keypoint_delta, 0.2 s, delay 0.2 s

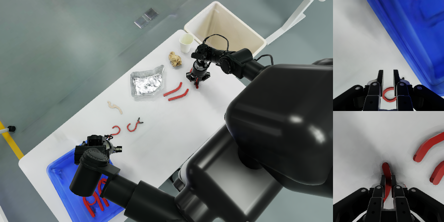R 170 1104 472, 0 99 -14, -100 0 -3, 13. L -266 1021 79, -1 100 0, -100 -1 -3, 19. Camera 1121, 0 96 26, 100 0 0

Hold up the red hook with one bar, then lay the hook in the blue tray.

R500500500487500500513500500 L508518545496500492504500508
